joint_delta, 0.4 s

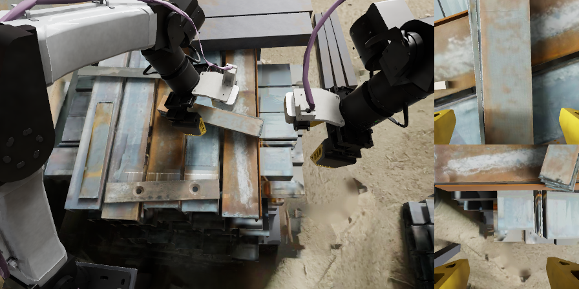R joints 17 96 71 -60 -24 -77, 278 -124 99, -6 41 -91, 100 9 -2, 61. L joints -20 121 89 -56 24 82, 356 77 39, -11 -40 -91, -97 23 1, 84. Camera 52 -2 554, 41 9 -91, 11 -99 -5

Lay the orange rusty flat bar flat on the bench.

R500500500500500500501 L500502495508499498499
